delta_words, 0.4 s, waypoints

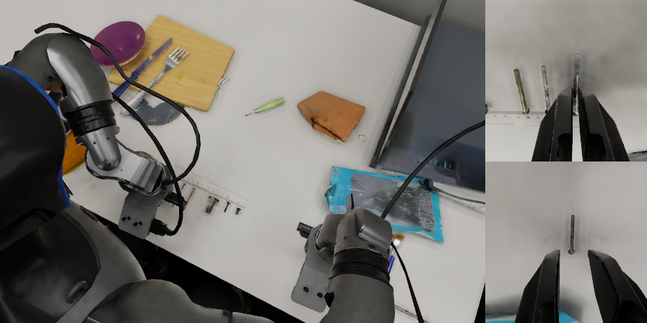R 124 720 104, 0 100 0, -93 0 38, 21. L -136 744 220, 4 99 14, -92 -1 40, 4. Camera 756, 0 94 35, 100 0 0

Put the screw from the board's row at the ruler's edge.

R right 0 open 1 L near 1 tipaway 0 close 4
